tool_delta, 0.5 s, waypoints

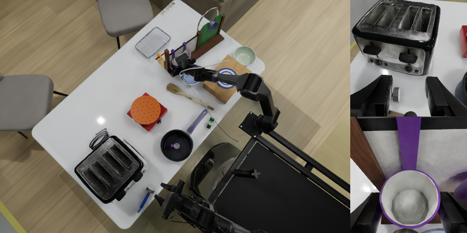R 15 1065 582, -48 64 60, 79 0 62, 56. L -59 917 -91, -77 53 36, 47 7 88, 36. Camera 1154, 0 97 25, 100 0 0

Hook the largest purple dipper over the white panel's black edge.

R491499505500498499459 L500499499500500500500
